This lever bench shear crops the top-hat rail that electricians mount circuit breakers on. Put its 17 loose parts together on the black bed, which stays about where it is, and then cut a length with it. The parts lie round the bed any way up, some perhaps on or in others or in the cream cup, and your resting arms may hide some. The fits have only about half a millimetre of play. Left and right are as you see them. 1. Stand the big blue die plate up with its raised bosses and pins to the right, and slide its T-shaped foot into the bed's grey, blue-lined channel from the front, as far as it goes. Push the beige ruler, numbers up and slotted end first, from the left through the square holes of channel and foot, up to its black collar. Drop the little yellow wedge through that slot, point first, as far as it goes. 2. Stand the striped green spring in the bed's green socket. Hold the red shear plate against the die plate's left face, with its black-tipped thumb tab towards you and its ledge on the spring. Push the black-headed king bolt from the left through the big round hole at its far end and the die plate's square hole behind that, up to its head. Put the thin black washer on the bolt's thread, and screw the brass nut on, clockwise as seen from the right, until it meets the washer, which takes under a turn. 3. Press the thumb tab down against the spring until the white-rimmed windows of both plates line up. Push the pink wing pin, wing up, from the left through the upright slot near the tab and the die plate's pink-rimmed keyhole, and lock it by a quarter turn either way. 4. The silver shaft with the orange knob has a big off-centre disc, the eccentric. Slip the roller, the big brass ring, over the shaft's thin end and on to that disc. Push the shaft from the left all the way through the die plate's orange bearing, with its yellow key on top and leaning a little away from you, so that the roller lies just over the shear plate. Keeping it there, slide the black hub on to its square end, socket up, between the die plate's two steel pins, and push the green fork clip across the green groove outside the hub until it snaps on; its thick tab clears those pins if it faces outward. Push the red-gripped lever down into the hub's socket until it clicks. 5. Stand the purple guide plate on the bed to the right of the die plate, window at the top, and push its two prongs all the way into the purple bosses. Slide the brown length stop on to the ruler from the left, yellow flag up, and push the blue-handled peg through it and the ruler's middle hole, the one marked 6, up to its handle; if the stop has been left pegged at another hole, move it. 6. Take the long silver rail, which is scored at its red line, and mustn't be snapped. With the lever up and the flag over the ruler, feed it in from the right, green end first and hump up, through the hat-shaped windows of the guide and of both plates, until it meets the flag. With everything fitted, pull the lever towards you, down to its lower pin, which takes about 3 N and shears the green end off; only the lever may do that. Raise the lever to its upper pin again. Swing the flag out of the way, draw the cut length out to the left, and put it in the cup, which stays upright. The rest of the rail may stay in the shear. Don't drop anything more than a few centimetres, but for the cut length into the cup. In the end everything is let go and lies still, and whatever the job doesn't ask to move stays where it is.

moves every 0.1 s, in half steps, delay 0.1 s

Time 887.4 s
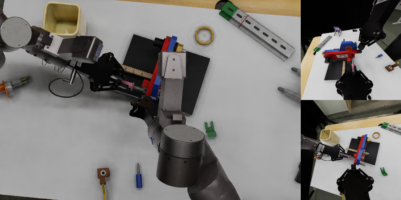C579 R494740297476582551596528499000e557708203 L485751307582550473469500405007e398677262

hold
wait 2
R500506498
R500514498
R499518496
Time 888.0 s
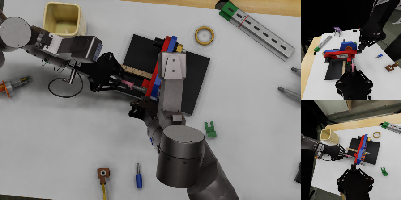C579 R493740297476582552596529499000e557708203 L485751307582550473469500405007e398677262

R499520494
R499514496
R501516496
R501516496e497500490
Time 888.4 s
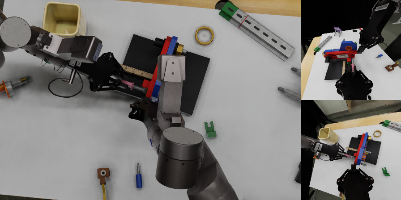C579 R493743297476582552596529499000e558708202 L485751307582550473469500405007e398677262

R501516496e494500489
R499510496
R500504498
hold
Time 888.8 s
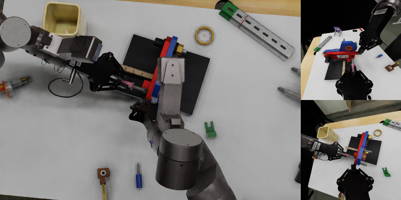C579 R493745296476582552596529499000e558708201 L485751307582550473469500405007e398677262

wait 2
L504500497
L509500495500502498494
L509502495
L509502495
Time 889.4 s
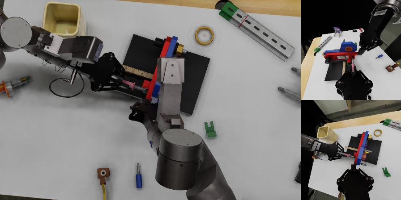C579 R493745296476582551596529499000e558708201 L486751307583549473468500405007e398677262

L509502495
L509502495e503492510
L513502492e503490510
L511502492
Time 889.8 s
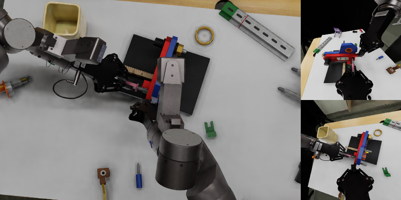C579 R493745296476582551596529499000e558708201 L488751306583549472468500405007e398677263

L508502497
L510502497
L514500496
L509500495
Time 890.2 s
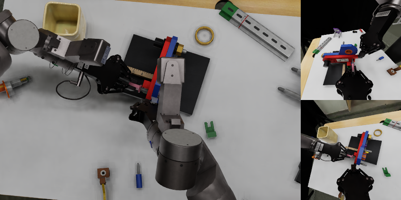C579 R493745296476582551596529499000e558708201 L490751306583549472468500405007e399676263

L511500494
L513500494
L512500496
L512500496e505494509
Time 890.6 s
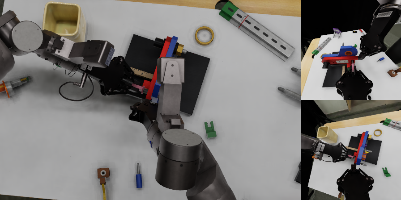C579 R493745296476582551596529499000e558708201 L491751305582550472468500405007e399676264

L516500496e505492509
L513500494
L511500494
L510500497
